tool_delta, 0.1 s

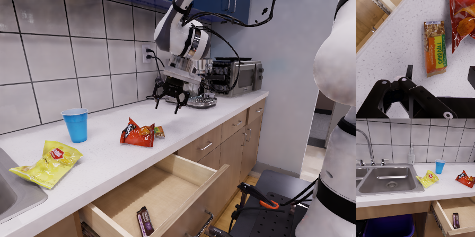R -50 218 777, -31 95 -2, -95 -31 -11, 76. Camera 508, 0 31 95, 100 0 0

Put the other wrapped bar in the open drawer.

R489513511496502499499
